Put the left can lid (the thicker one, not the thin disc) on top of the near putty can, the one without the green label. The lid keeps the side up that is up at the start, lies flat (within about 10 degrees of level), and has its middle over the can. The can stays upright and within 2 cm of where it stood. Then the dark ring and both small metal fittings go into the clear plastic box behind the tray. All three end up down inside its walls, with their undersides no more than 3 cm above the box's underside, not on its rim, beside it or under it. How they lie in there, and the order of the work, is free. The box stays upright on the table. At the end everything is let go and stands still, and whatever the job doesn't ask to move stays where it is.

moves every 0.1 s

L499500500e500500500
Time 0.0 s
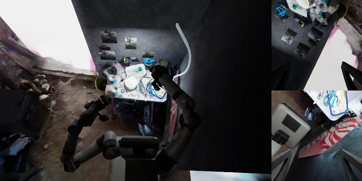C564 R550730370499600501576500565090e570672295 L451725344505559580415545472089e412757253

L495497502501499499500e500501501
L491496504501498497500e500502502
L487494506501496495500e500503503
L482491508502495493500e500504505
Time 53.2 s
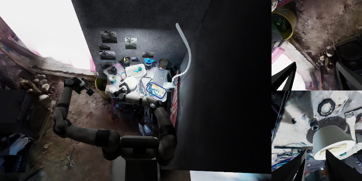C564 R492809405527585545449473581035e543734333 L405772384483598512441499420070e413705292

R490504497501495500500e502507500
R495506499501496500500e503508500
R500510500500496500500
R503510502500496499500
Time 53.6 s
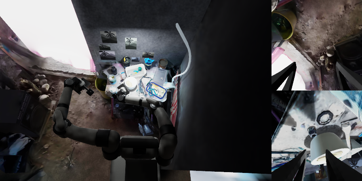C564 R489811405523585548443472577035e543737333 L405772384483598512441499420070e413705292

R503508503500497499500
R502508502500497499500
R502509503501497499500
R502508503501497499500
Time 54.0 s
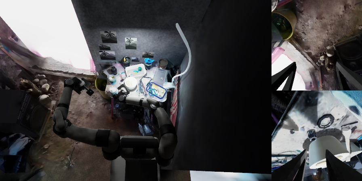C564 R489814405522584549440472575035e544738333 L405772384483598512441499420070e413705292

R502505501
R501502501
hold
R502500501
R502500501
hold
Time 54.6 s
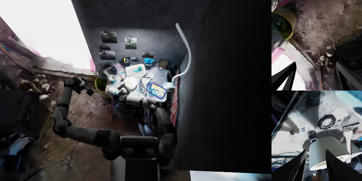C564 R489814406522584550439472574035e544739333 L405772384483598512441499420070e413705292

R502504502
R502506502
R501506501
R498505500
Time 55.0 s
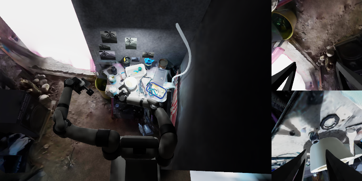C564 R491816406523584549439472575035e544739333 L405772384483598512441499420070e413705292

R497506501
R498505501
R499505501
R498505501
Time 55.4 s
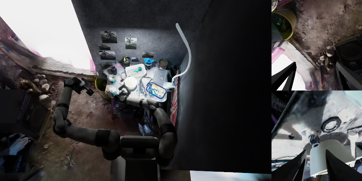C564 R491819407523584550439472574035e543741332 L405772384483598512441499420070e413705292

R498505501
R498505501
R498505502
R498504501
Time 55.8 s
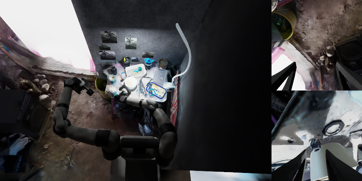C564 R491821407523584550439473574035e542742332 L405772384483598512441499420070e413705292

R498504501
R498505502
R498504501
R498504500
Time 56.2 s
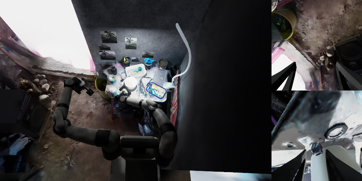C564 R491823408523584550439473574035e541744332 L405772384483598512441499420070e413705292

R498503501
R498504501
R498504500
R497504500
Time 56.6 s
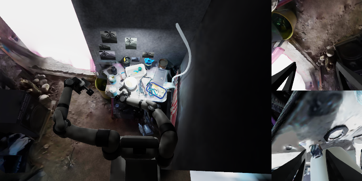C564 R491824409523583550439472574035e540744331 L405772384483598512441499420070e413705292

R498505499
R500500500500500500500
R500500500
hold
hold
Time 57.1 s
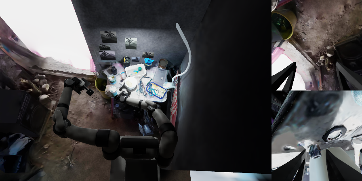C564 R491824409523583551438472574035e540744331 L405772384483598512441499420070e413705292

R500500500500500500473
R500499500500500500473
R500499500500500500485
R500499500500500500488
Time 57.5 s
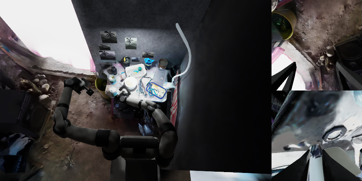C564 R491824409523583551438472574022e540744331 L405772384483598512441499420070e413705292

R500500500500500500488
R500500499500500500488
R498486496500502501490
R497472492500504502490
R504456494499510502490
R512451497497515501490
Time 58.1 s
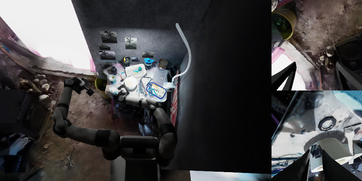C564 R490813405524585547445472579022e543739333 L405772384483598512441499420070e413705292

R526462506495517500490
R532473513496516501490
R531485511496513500490
R533494513497512501490
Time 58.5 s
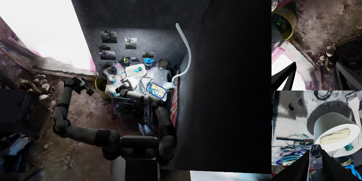C564 R500804409531588537461477589022e545732334 L405772384483598512441499420070e413705292

R533498515497511502490
R537498518497511503490
R526500511498507501490
R524501511498506502490e505496501
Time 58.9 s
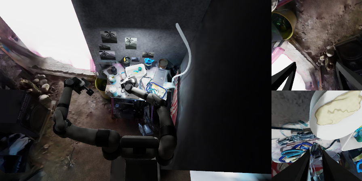C564 R512803414533590530473478594022e548731334 L405772384483598512441499420070e413705292

R525501513498507504490
R533498519499509504490
R527497514500506502490
R524500512500505502490
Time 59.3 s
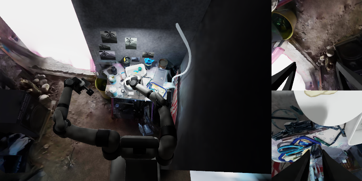C564 R522803419531592525483479596022e551730334 L405772384483598512441499420070e413705292

R525500515500506504490
R531500518500508506490
R525501511500506503490
R525503510501505503490
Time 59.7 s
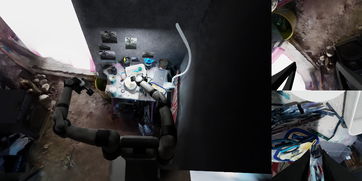C564 R532802424528593523492478597022e553730335 L405772384483598512441499420070e413705292

R525502514501505505490
R532500518502507506490
R527501511501506503490
R524501512502504503490
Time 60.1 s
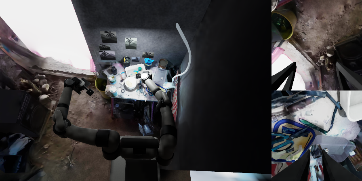C564 R542803429524594523501476597022e554731335 L405772384483598512441499420070e413705292

R525502515503504505490
R533500518505506505490
R524501511503504503490
R522503511506504503490e506501500
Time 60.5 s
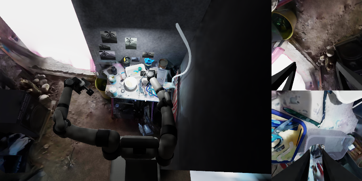C564 R552802435520594527508471595022e556731335 L405772384483598512441499420070e413705292

R525504515510504505490e512504499
R529503515510504506490
R534513513510505505490
R528522512512505505490
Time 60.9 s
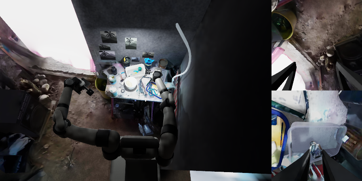C564 R562805441515590541516457589022e561734335 L405772384483598512441499420070e413705292

R520525509510504504490
R515525505507503503490
R512521504505503501490
R504517503504501501490
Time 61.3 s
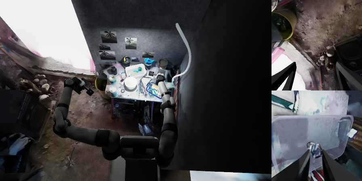C564 R570813443515586548522449583022e562741335 L405772384483598512441499420070e413705292

R498515502504500502490
R499510502
R502507502
R500506502501500501490
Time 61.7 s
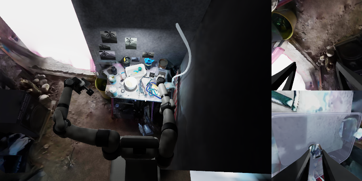C564 R572818443515585551523447582022e562745334 L405772384483598512441499420070e413705292

R497506502
R497506501501500501490
R498508500
R499508501500501501490
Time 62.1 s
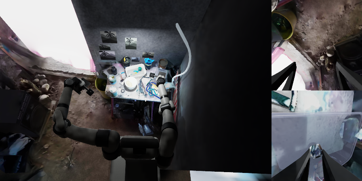C564 R572820444515584552524446581022e562748334 L405772384483598512441499420070e413705292

R498505501
R494504500500500501514
R494502500500499501509
R496499501500499501507
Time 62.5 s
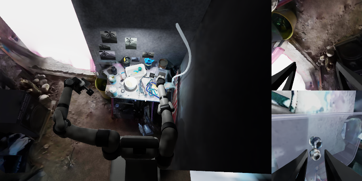C564 R572821444514584552525446580031e561751334 L405772384483598512441499420070e413705292

R498498501
hold
hold
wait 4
R498497499
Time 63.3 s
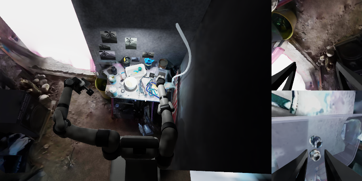C564 R571821444513584552525446581030e561751334 L405772384483598512441499420070e413705292

R497494499
R499486500499501500500
R502483499
R496477495496502500500
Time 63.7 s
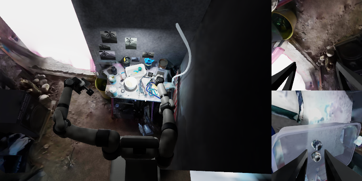C564 R566818443510587549525450583030e561744334 L405772384483598512441499420070e413705292

R489470494493502501500
R477463491489503502500
R465462486486503504500
R459475484489502504500
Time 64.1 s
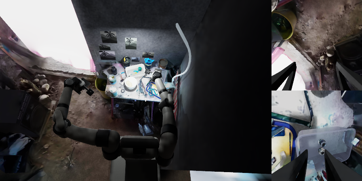C564 R556806438507594534530466589030e558733336 L405772384483598512441499420070e413705292

R459486486494501503500
R467494486495501502500
R481497490496501502500
R478497492499501502500
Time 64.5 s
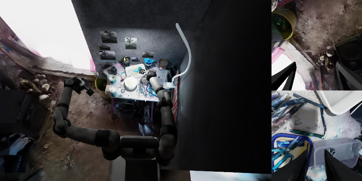C564 R544804433503596527533473591030e555730335 L405772384483598512441499420070e413705292

R472497489500501502500
R467499487501500503500
R481498493
R486499493501502501500
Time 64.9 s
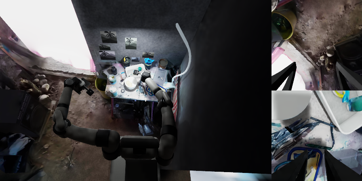C564 R531803429498596527533475591030e556731335 L405772384483598512441499420070e413705292

R482501489501503502500
R468500487501501503500
R477501491
R479502491500501502495
